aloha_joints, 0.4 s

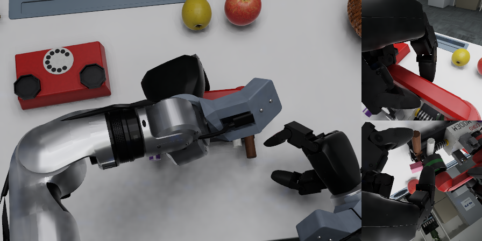R joints 8 -42 21 13 -22 -39 -33, 225 -133 89, 30 73 -61, 76 20 61, 46, tips 3 55 130, 1 110 124, -41 42 60. L joints -77 24 -76 0 -87 68 82, 314 -30 138, 6 -32 -94, -100 -1 -6, 23, tips 6 -68 119, 2 -105 125, -40 -49 61. Camera 54 30 776, 34 -3 -94, -8 -100 0
[-1.335, 0.424, -1.335, -0.001, -1.519, 1.193, 1.424, 0.24, 0.006, -0.068, 0.119, 0.002, -0.105, 0.125, -0.040, -0.049, 0.061, 0.140, -0.738, 0.366, 0.227, -0.388, -0.677, -0.568, 0.48, 0.003, 0.055, 0.130, 0.001, 0.110, 0.124, -0.041, 0.042, 0.060]

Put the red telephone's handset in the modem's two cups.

[-1.313, 0.445, -1.351, -0.019, -1.497, 1.179, 1.410, 0.06, 0.006, -0.068, 0.119, 0.002, -0.105, 0.125, -0.040, -0.049, 0.061, 0.140, -0.738, 0.366, 0.227, -0.388, -0.677, -0.568, 0.52, 0.003, 0.056, 0.129, 0.001, 0.109, 0.124, -0.041, 0.042, 0.060]
